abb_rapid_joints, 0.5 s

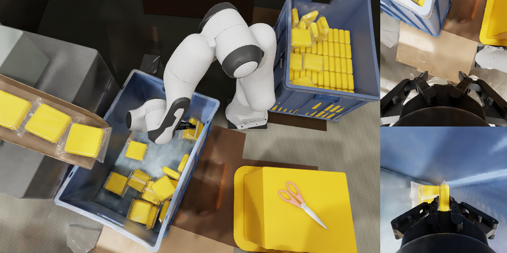R joints 12 13 7 -138 5 103 67, 259 -268 98, -73 -15 -67, -68 16 71, 26. L joints 0 -40 1 -153 1 112 46, 331 387 311, 0 0 -100, -100 1 0, 85. Camera 258 96 1152, 0 -33 -94, -100 0 0
T_ROB_R: MoveAbsJ [12.3,13.2,6.5,-138.0,4.6,103.5,66.7], vmax, fine, tool0;
T_ROB_R: g_MoveTo 25.6;
T_ROB_L: MoveAbsJ [0.4,-40.2,0.8,-152.9,0.5,112.4,46.1], vmax, fine, tool0;
T_ROB_L: g_MoveTo 85.0;

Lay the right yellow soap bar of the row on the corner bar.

T_ROB_R: MoveAbsJ [12.4,13.1,6.5,-138.6,4.5,104.2,67.1], vmax, fine, tool0;
T_ROB_R: g_MoveTo 7.0;
